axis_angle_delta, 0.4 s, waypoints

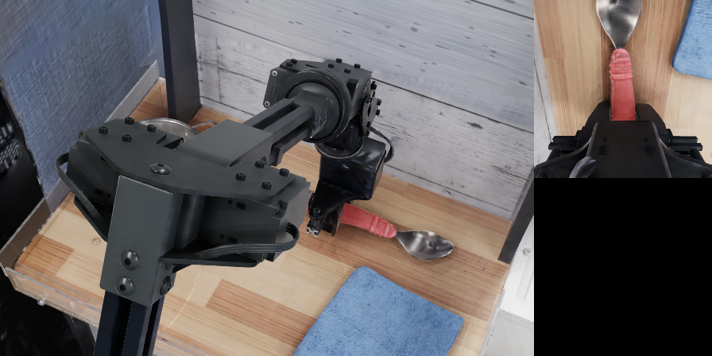R 400 19 14, -2 0 -100, -100 -3 2, 22. Camera 0 -115 626, 53 26 -81, 44 -90 0

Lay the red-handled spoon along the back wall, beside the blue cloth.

position: 0.0 0.0 0.1; rotation: 0.11 -0.49 0.86 0.5; gripper: 3.6
